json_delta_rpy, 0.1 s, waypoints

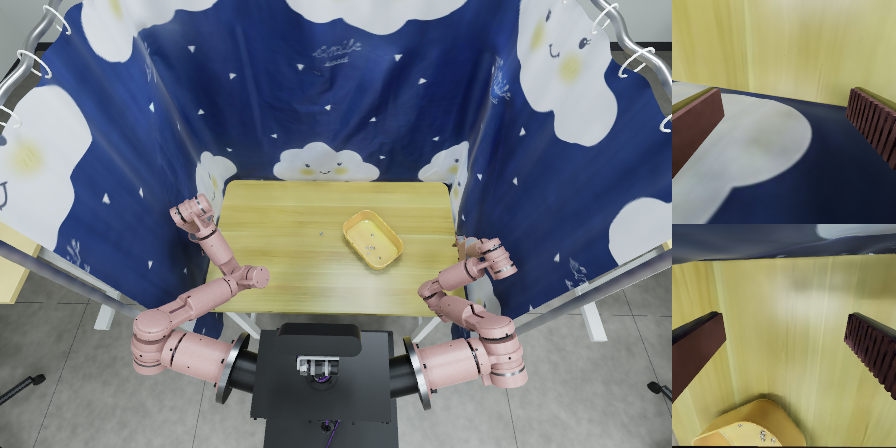R 390 -450 111, 30 -2 -95, -95 1 -30, 81. L 438 445 138, 26 6 -96, -96 -5 -27, 81. Camera -130 -48 1298, 48 3 -88, 3 -100 -2

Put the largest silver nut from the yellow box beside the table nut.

{"right": {"position": {"x": -0.1, "y": 0.3, "z": -0.2}, "rotation": {"roll": 0.1, "pitch": 0.1, "yaw": 0.0}}, "left": {"position": {"x": 41.1, "y": -38.9, "z": -10.0}, "rotation": {"roll": -3.5, "pitch": -6.1, "yaw": -1.8}}}
